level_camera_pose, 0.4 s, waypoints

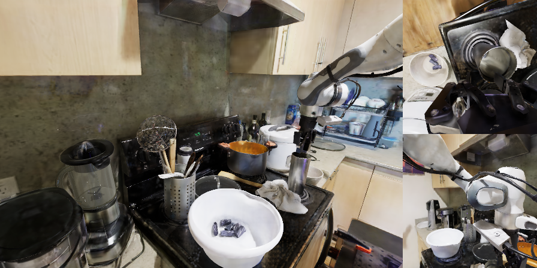R 480 348 879, -1 100 1, -85 0 -53, 49. Camera 548, 1 31 95, 100 -3 0
R620587470499600501415500447049

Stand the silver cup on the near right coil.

R621569468500600500415500448079
